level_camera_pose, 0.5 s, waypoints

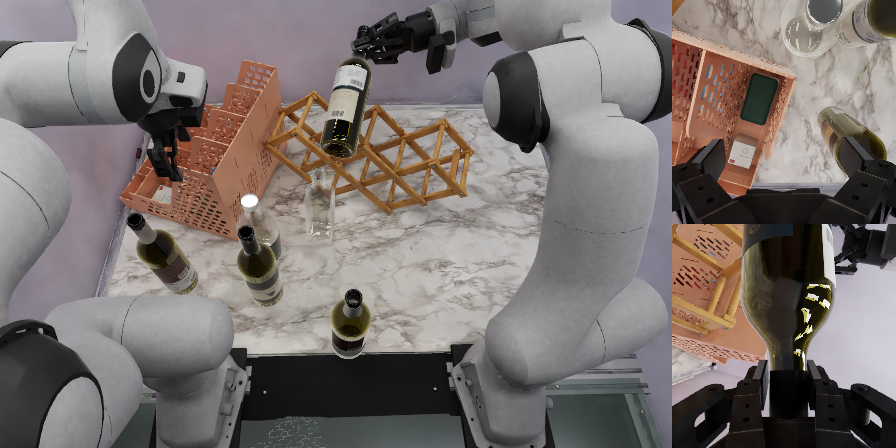R 58 606 775, -96 17 -23, -12 -97 -23, 28. L -280 620 493, 0 100 1, 2 1 -100, 85. Camera 935, 1 87 50, 100 -1 0
R514651444404517477488403477028 L430655373500600501502501400085

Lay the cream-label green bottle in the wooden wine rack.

R514664454402502481499400499000
